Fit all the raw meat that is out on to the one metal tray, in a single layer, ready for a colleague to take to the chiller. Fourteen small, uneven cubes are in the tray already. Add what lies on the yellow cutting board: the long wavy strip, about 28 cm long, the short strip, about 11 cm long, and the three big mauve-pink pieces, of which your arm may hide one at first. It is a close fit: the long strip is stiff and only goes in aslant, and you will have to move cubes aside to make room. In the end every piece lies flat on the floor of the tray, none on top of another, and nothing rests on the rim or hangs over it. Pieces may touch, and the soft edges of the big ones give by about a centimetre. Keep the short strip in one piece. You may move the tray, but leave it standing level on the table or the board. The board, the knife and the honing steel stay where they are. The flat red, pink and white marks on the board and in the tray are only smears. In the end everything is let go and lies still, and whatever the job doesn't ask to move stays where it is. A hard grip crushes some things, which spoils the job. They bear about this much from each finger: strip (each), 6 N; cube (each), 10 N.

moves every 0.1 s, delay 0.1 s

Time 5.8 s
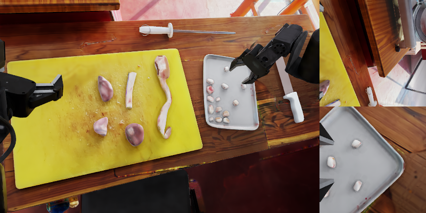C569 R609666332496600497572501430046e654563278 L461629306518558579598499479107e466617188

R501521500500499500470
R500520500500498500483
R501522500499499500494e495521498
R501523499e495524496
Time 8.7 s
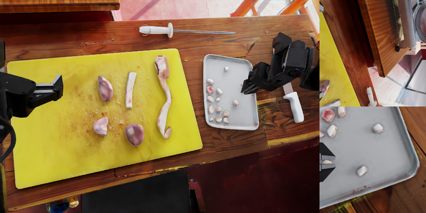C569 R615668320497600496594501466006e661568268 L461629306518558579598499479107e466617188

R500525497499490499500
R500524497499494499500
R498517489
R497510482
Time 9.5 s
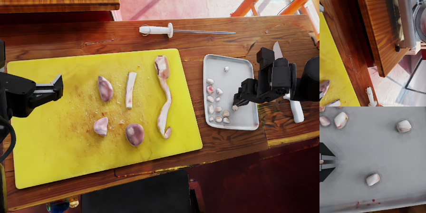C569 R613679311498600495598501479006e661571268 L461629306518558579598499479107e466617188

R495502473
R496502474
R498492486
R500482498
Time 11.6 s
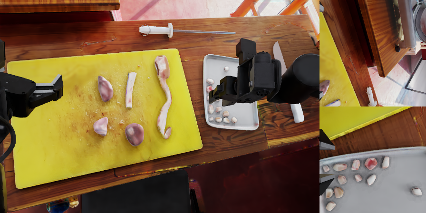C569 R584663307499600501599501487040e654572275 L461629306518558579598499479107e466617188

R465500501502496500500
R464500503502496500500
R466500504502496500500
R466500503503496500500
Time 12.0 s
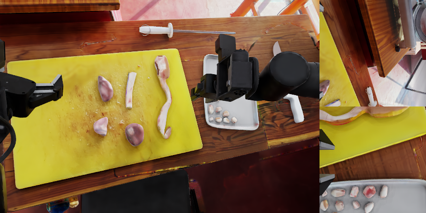C569 R569663308499600504600501493040e645575282 L461629306518558579598499479107e466617188

R468500503503497500500e472500516
R471500501502497500500e474497514
R480499503502497499500
R484500503
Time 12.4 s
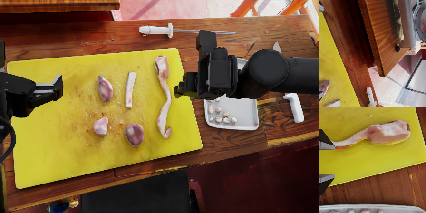C569 R557662309499600508600501498040e635576287 L461629306518558579598499479107e466617188

R486501502501499500500
R488500502
R490500501501499500500
R492500501e490495506
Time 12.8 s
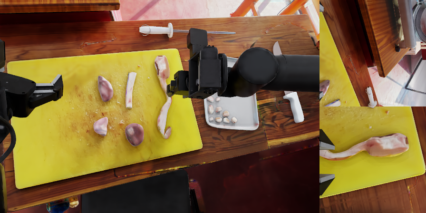C569 R551662310499600509600501500040e630576289 L461629306518558579598499479107e466617188

R493500501e490493506
R495500503501499499500
R495500502
R494500501
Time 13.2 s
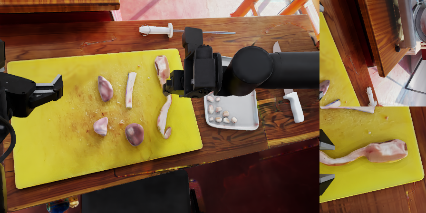C569 R549662310499600510600501501040e627575291 L461629306518558579598499479107e466617188

R496500501
R498500501
hold
hold
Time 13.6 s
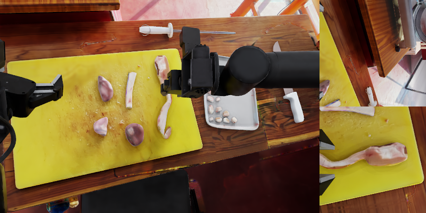C569 R547662310499600510600501501040e626575291 L461629306518558579598499479107e466617188

hold
R500510500500499500500
R500519500
R502525498
R502526498
R501524498
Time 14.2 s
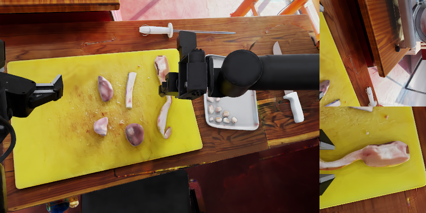C569 R547669311499599510600501501040e624577291 L461629306518558579598499479107e466617188

R501522497
R500513497500499499483
R501506498500499499483
R500502499500500500489
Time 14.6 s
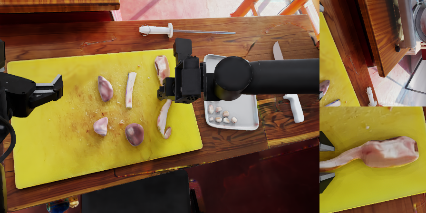C569 R547676311499599510600501502031e622580290 L461629306518558579598499479107e466617188

hold
R501491499
R501482499
R502474501
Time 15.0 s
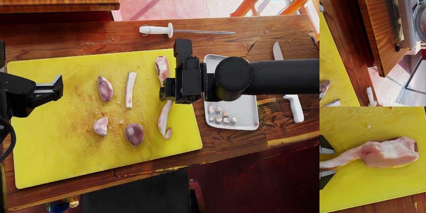C569 R548674310500600510600500502026e623580290 L461629306518558579598499479107e466617188

R504470504
R507472504
R508474504
R505485502
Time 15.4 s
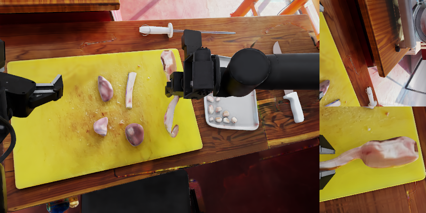C569 R551664311500599510600500501026e627575291 L461629306518558579598499479107e466617188

R501494502e501492502
R500498500e499494502
R499498501
R498498500
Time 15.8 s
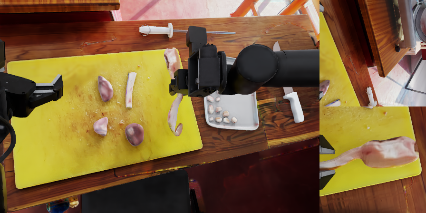C569 R552662311500599510600500501026e629572291 L461629306518558579598499479107e466617188

R498498500
R499498500
R499499501
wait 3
R502500504501498501500e502498500
R509501514504495502500e509494498
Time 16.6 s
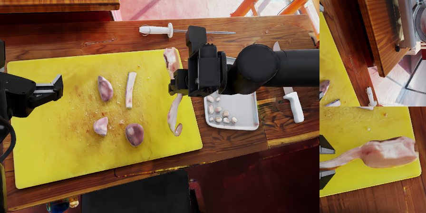C569 R551661311499599510600501503026e630571291 L461629306518558579598499479107e466617188

R523502526507490503500e519488496
R537504533509486503500e528483493
R550504533508484502500e533480489
R563505525505483499500e536479486
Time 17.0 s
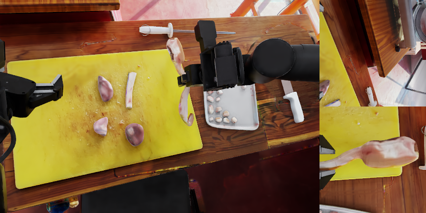C569 R560662321490598520598506521026e637567289 L461629306518558579598499479107e466617188

R575506516502483497500e536479482
R582507505498484495500e535480480
R584506496494488493500e531483479
R577504490493492493500e525487481
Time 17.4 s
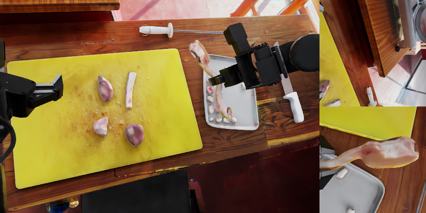C569 R590665324488598517589503546026e651559282 L461629306518558579598499479107e466617188

R562502489494495494500e519490484
R539501491496498496500e511495490
R516500497e504498496
R505500499
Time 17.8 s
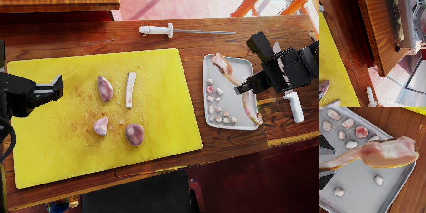C569 R610665320493599509586501552026e657555276 L461629306518558579598499479107e466617188

R502501499
R502501499
R502501499
R502501499
R502501499
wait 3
R501511500
R502521500
R500527498
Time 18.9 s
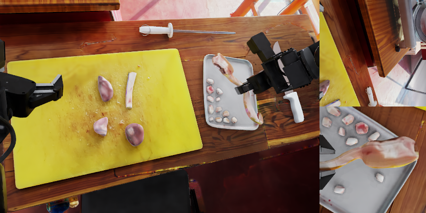C569 R611668321494599509586500552026e657556276 L461629306518558579598499479107e466617188

R499527498
R499522498
R499518498
R499510499499500500510
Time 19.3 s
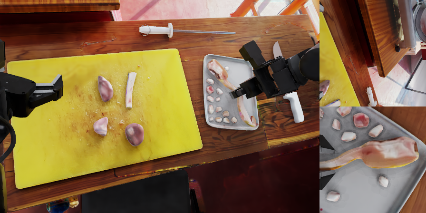C569 R612677320494599509586500552026e655560278 L461629306518558579598499479107e466617188

R498504500499500500510
R498501500500500500507
R498501498
R499501498
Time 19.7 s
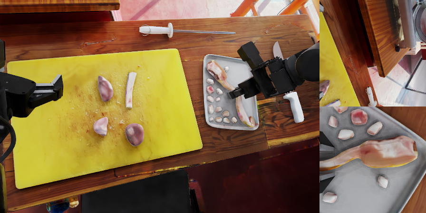C569 R612679321495599509586500551034e654561279 L461629306518558579598499479107e466617188

R498501498
R499489499
R499476499
R494463502
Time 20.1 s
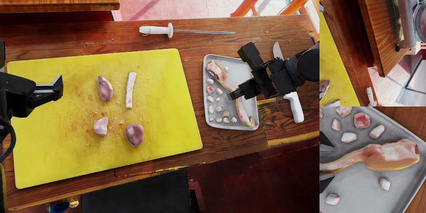C569 R611676320494600508586501551034e654560278 L461629306518558579598499479107e466617188

R487458502
R483464503
R484473502
R491486501
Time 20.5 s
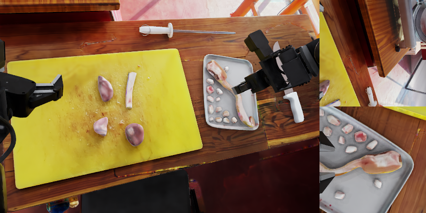C569 R607662320494600508586501551034e657554277 L461629306518558579598499479107e466617188

R497495501
hold
hold
R496501504501499499500e497501503
R484503512505499499500e490505508
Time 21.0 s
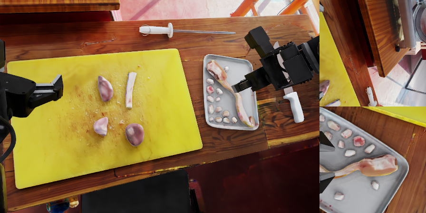C569 R605660320494599509586501551034e656554278 L461629306518558579598499479107e466617188

R465507522510500500500e482512515
R446510527513501501500e473519520
R428511525514503503500e464527522
R414510519515505505500e457535521
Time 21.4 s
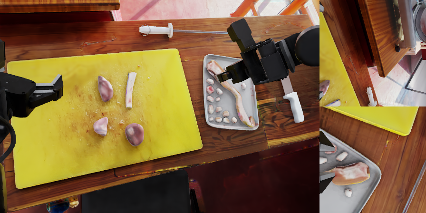C569 R589662331495597525587492549034e647559284 L461629306518558579598499479107e466617188

R406508508513508507500e451541517
R403505495510512509500e447545511
R406502483506516510500e445546504
R414500470501518510500e446546496
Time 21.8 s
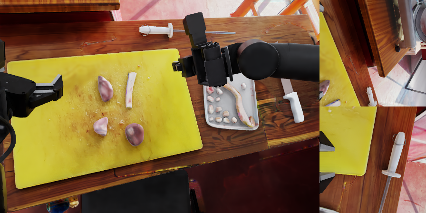C569 R551663335493589545594491533034e628575290 L461629306518558579598499479107e466617188

R426498463497520510500e449542490
R440497459494520509500e455536486
R454497461493517506500e462529485
R468498468493513504500e472522486
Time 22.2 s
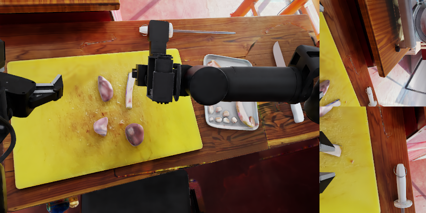C569 R523662322495590544600503505034e609590288 L461629306518558579598499479107e466617188

R482499480495508503500e484513491
R493500492497503501500e494505496
hold
hold
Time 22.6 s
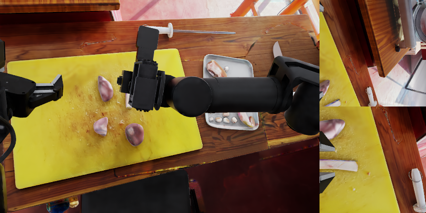C569 R516661315496592539600507496034e602595284 L461629306518558579598499479107e466617188

hold
hold
R501511501
R501520502500501500500
R502525501
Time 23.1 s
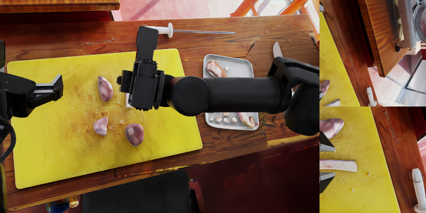C569 R516663316496592539600507495034e601596284 L461629306518558579598499479107e466617188

R501525500500502500500
R501523500
R500522499e494502498
R500513500500500500479e496499501
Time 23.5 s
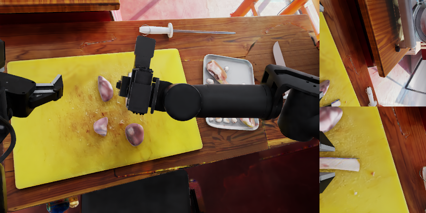C569 R516673316496592539600507493034e599599282 L461629306518558579598499479107e466617188

R501503502501500500479
R500499503501500500486
hold
R500488501
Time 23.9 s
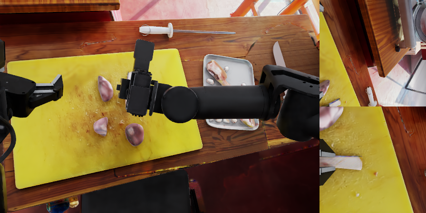C569 R517675316497592539600507493015e599598282 L461629306518558579598499479107e466617188

R501477501
R508466504
R515461507
R516467508
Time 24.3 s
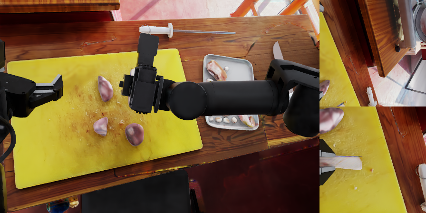C569 R519666316497592539600506493015e602595284 L461629306518558579598499479107e466617188

R514475506e518481512
R509488503e510486509
R503495504
hold
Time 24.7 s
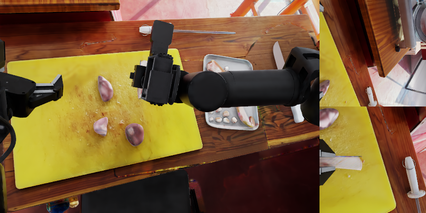C569 R524658318497592539600506493015e608590288 L461629306518558579598499479107e466617188

hold
hold
R502500503e504500500
R506500510501499503500e512502498
R514502520501498505500e524505495
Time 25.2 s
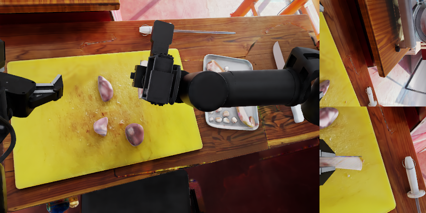C569 R524658319496592540600507494015e610590287 L461629306518558579598499479107e466617188

R525505528502497506500e533507491
R535506534502497507500e541507487
R549508537502497506500e547506482
R562509537503496504500e551503478
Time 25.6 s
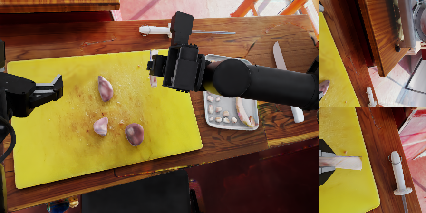C569 R535659330484589542599517501015e624592283 L461629306518558579598499479107e466617188

R576511533503496501500e553500474
R587511526502496499500e553495471
R594510518501496497500e551490469
R597508509499496495500e546486469
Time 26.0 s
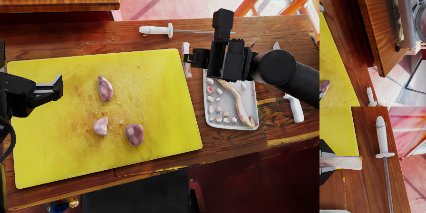C569 R566663342479587544598518510015e644591272 L461629306518558579598499479107e466617188

R594505500498496493500e540484471
R586502495497496493500e534482474
R572500491496497493500e526483478
R556499492497499494500e518487484
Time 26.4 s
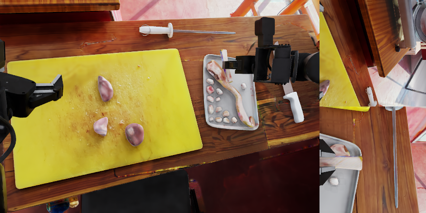C569 R602665340483590540598510517015e660584261 L461629306518558579598499479107e466617188

R534499495498499497500e511492490
R514500497e504497496
R503500499
hold
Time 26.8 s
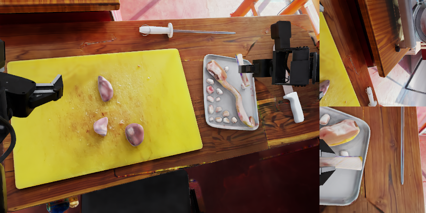C569 R614664339486592537598507518015e664581257 L461629306518558579598499479107e466617188

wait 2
R502511499
R502521498
R500527497
R498528497
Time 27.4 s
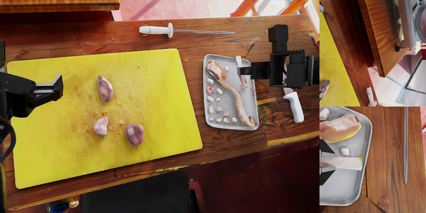C569 R615669338487592537598506519015e663583257 L461629306518558579598499479107e466617188

R498524499
R499519499
R499510499500501500509
R499504499500501500509
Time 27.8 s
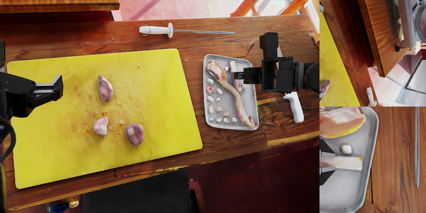C569 R614677338487592537598507518016e661586257 L461629306518558579598499479107e466617188

R498501500500500500506
R498501500
R499488500
R499476500
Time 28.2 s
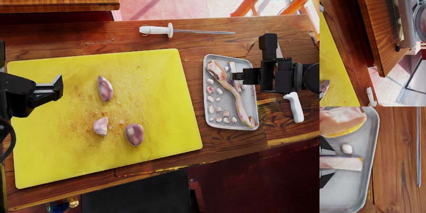C569 R614678337487592537598507518023e661586257 L461629306518558579598499479107e466617188

R494462502501500500540
R488457502501500500540
R484463502501499501540
R484472502501499500523
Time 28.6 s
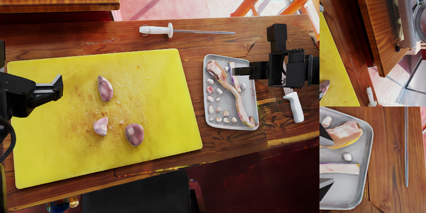C569 R611664337487592536598507517059e663582257 L461629306518558579598499479107e466617188

R491486501501500500511
R495495502
R498499501
hold
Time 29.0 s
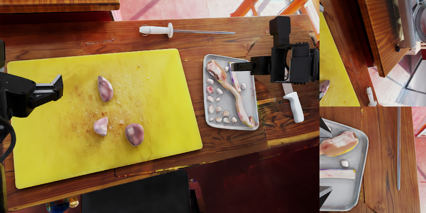C569 R608659337487592537598507517075e663581258 L461629306518558579598499479107e466617188

hold
R494500500e498501502
R480503499501498501500e494504505
R460506496502496502500e489508510
R442507492503495503500e483512515
R426506487503493504500e477513520
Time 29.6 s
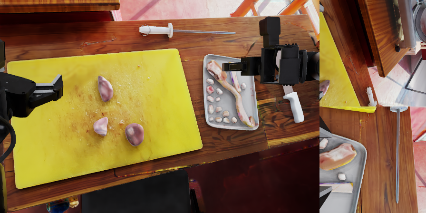C569 R597661337484591539598508520075e660584261 L461629306518558579598499479107e466617188

R415504479504491504500e471513524
R409501471505490504500e466512526
R407499461504489503500e462509528
R411496452504489503500e458505529
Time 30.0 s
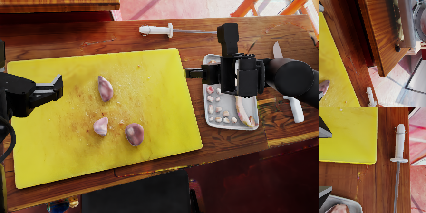C569 R562662329475587542594512531075e648589270 L461629306518558579598499479107e466617188

R419494444505488503500e457501528
R432496438505487501500e457498526
R447497435504488499500e456494524
R462499438504489498500e458491522
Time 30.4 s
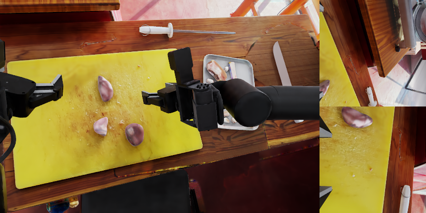C569 R531660307466583544588512546075e631589282 L461629306518558579598499479107e466617188

R477501443504489497500e461489519
R490504451504491496500e465488515
R499505460504492495500e469488512
R504505469504494495500e475489509
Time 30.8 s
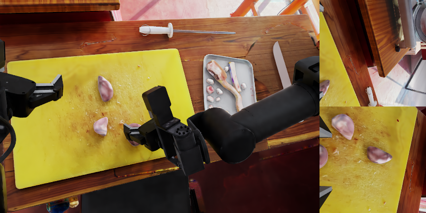C569 R521660285464582543582506557075e617586289 L461629306518558579598499479107e466617188

R506503480503496497500e482491506
R505502488502497498500e490494504
R503501497e496497502
hold
